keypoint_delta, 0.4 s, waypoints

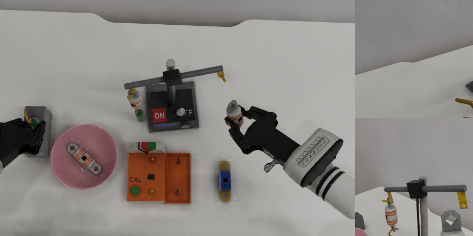R 113 825 268, -66 36 66, 70 -2 71, 26. L -278 860 264, 33 64 69, 90 1 -44, 17. Camera 1057, 0 95 31, 100 0 0

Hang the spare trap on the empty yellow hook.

R475526507547452565517453521 L500500500484500507515500492
